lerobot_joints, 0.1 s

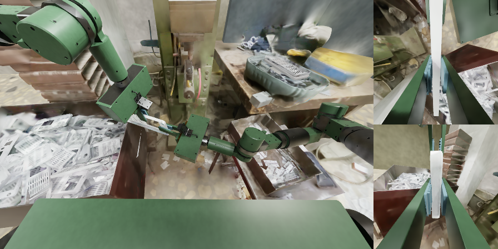R joints -26 72 1 -126 -14 39 66, 426 87 897, 37 93 0, 91 -37 17, 11. L joints -31 71 -3 -115 -112 87 15, 445 153 935, 16 -6 -99, -92 36 -17, 11. Torso joints 522. Base. Head 0 50. Camera 138 0 1259, 64 1 -77, 1 -100 0
{"right_j1.pos": -26.5, "right_j2.pos": 72.1, "right_j3.pos": 1.0, "right_j4.pos": -126.0, "right_j5.pos": -13.8, "right_j6.pos": 38.6, "right_j7.pos": 66.2, "right_grip.pos": 13, "left_j1.pos": -30.6, "left_j2.pos": 71.1, "left_j3.pos": -2.9, "left_j4.pos": -114.9, "left_j5.pos": -112.3, "left_j6.pos": 86.8, "left_j7.pos": 14.7, "left_grip.pos": 13, "t1.pos": 522.0, "forward.pos": 0.0, "left.pos": 0.0, "turn_left.pos": 0.0, "pan.pos": 0.0, "tilt.pos": 50.1}

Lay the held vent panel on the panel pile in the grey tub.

{"right_j1.pos": -26.5, "right_j2.pos": 72.1, "right_j3.pos": 0.9, "right_j4.pos": -126.0, "right_j5.pos": -13.8, "right_j6.pos": 38.6, "right_j7.pos": 66.2, "right_grip.pos": 0, "left_j1.pos": -30.6, "left_j2.pos": 71.1, "left_j3.pos": -2.9, "left_j4.pos": -114.9, "left_j5.pos": -112.3, "left_j6.pos": 86.8, "left_j7.pos": 15.0, "left_grip.pos": 59, "t1.pos": 522.0, "forward.pos": 0.0, "left.pos": 0.0, "turn_left.pos": 0.0, "pan.pos": 0.0, "tilt.pos": 50.1}
